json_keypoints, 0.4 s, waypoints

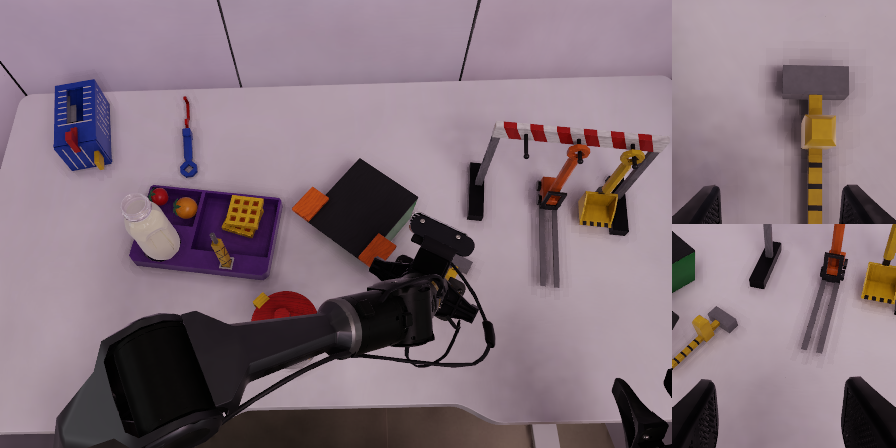R 97 -284 259, 86 13 -50, 13 -99 -3, 46. L 279 -105 85, 47 -26 -84, -50 -87 -1, 43. Camera -6 7 850, 44 2 -90, -1 -100 -3
{"right": {"points": [-5.9, -299.4, 319.1, 92.6, -251.4, 260.2, 101.1, -316.5, 257.9]}, "left": {"points": [223.4, -74.1, 186.1, 263.5, -132.8, 84.4, 295.3, -78.0, 85.0]}}

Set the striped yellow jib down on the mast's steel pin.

{"right": {"points": [-5.8, -299.4, 319.3, 92.7, -251.2, 260.4, 101.2, -316.7, 258.0]}, "left": {"points": [226.4, -91.7, 177.5, 267.1, -154.5, 78.4, 300.4, -99.8, 78.2]}}
